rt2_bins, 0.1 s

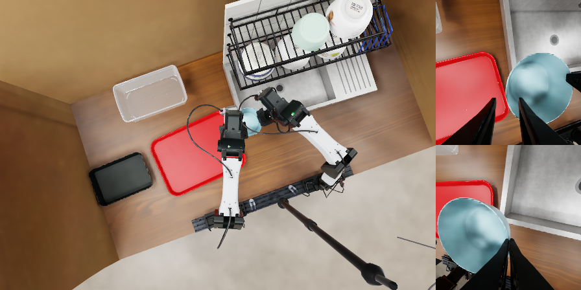R 374 -39 218, 18 21 -96, 7 -98 -20, 3. L 367 83 237, 33 -24 -92, -19 -96 18, 31. Camera 267 185 1306, 5 -1 -100, -34 -94 -1

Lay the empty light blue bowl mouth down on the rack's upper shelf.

0 131 121 132 124 123 131 252 126 148 128 128 128 129 169
